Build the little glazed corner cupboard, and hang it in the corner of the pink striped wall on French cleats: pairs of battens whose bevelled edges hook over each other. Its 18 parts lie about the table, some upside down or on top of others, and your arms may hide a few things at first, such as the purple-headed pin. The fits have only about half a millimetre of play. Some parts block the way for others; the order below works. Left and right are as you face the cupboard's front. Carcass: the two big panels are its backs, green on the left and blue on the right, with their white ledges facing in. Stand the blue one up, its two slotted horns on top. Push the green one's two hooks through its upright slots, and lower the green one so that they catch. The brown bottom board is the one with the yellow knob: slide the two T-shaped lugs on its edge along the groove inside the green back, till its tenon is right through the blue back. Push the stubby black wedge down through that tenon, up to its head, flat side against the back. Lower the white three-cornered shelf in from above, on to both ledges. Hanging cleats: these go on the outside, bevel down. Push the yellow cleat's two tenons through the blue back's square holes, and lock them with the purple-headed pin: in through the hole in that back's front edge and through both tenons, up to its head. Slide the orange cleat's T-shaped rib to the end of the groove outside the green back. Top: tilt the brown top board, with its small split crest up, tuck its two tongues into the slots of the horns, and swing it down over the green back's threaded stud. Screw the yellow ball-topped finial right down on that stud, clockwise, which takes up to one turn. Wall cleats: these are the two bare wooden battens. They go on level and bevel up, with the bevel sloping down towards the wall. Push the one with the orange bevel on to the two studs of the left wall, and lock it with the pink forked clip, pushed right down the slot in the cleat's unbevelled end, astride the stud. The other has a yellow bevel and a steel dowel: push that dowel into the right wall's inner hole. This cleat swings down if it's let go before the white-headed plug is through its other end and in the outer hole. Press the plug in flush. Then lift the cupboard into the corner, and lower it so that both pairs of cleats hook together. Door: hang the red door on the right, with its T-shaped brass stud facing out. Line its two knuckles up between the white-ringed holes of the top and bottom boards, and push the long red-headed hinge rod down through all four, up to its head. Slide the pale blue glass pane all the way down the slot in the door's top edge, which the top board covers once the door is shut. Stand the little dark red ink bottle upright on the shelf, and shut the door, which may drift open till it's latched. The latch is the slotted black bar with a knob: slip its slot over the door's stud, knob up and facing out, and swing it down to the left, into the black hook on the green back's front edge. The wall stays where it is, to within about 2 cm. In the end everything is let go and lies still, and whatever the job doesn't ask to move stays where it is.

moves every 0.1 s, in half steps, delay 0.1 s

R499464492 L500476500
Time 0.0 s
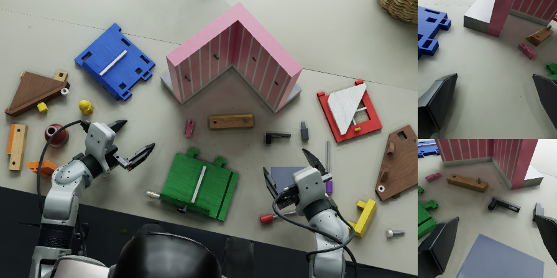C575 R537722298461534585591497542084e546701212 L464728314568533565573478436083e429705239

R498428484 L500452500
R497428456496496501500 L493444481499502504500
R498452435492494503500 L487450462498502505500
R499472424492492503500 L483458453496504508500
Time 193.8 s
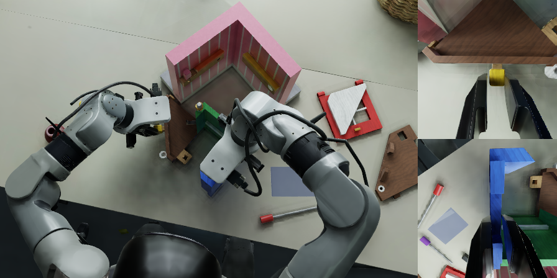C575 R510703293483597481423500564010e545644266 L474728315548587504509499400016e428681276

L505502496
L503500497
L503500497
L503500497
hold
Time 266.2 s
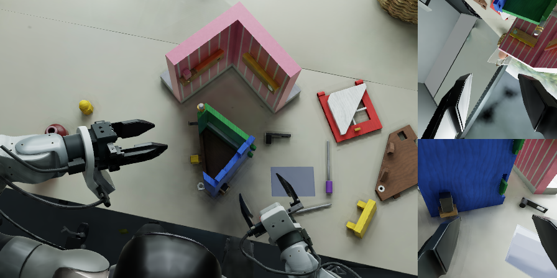C575 R525722286463527589588479543079e566678221 L481665294589538527456550574049e411664259

R533500527501542496500
R533500527499542498500
R535500528496542501500
R536498530497544503500
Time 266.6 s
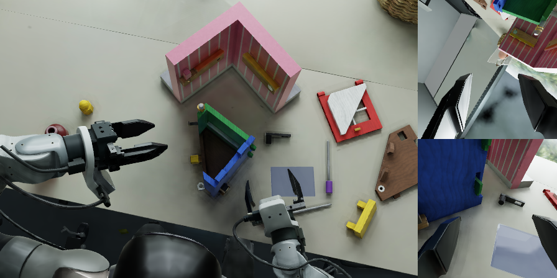C575 R530722290486526595595476520079e565682222 L481665294589538527456550574049e411664259

R537498532494544506500
R536500530492542507500
R540498530489540510500
R541500532488540513500
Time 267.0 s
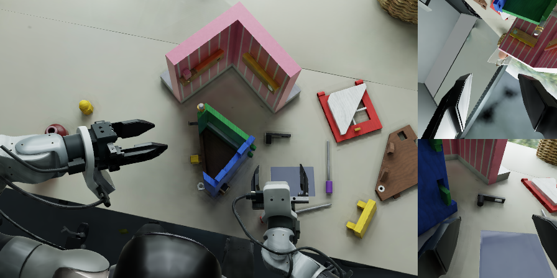C575 R537723296510531595598480496079e563686225 L481665294589538527456550574049e411664259

R542500536486538515500
R542500536483536519500
R552500539481534519500
R553500541480532522500
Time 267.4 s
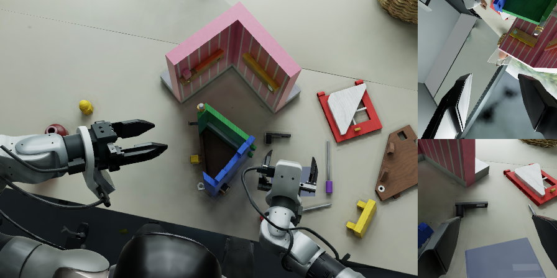C575 R544723302527540588596487477079e562687230 L481665294589538527456550574049e411664259

R557500548476530523500
R560500551475528526500
R564500554475522526500
R563502552478518523500
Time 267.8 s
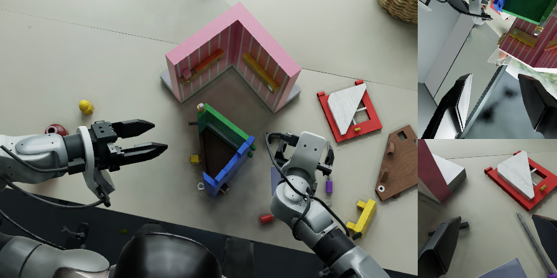C575 R555723311535558574592495461079e562684238 L481665294589538527456550574049e411664259

R558500550481514519500
R539498531489510512500
R533498527494506508500
R529494528498504507500
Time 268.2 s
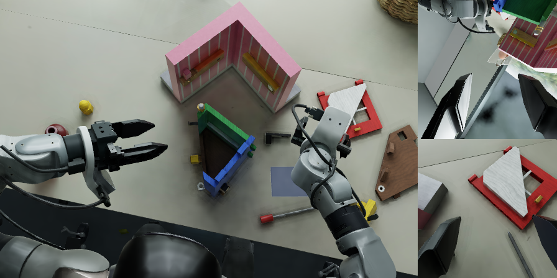C575 R562725316534567566590498456079e562681245 L481665294589538527456550574049e411664259

R531488534498504507500
R526490527498502505500e490502520
R521492522e489506517
R518488521501502502500
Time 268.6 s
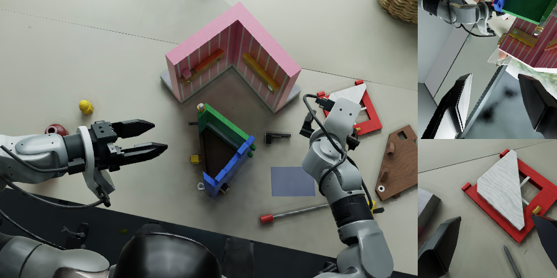C575 R565725320532570564590500456079e561680247 L481665294589538527456550574049e411664259

R524484519
R516484522
R516484522503502503500
R513486519
